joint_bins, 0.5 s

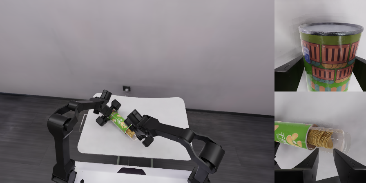R joints 51 103 60 -24 1 90, 252 -2 100, 27 29 -92, -58 -71 -40, 23. L joints -16 118 67 -21 11 -67, 386 158 33, 22 -26 -94, 72 -61 33, 65. Camera -69 -21 890, 62 2 -78, 5 -100 1

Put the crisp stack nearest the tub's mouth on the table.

127 152 160 99 127 130 68 128 128 128 128 128 128 175
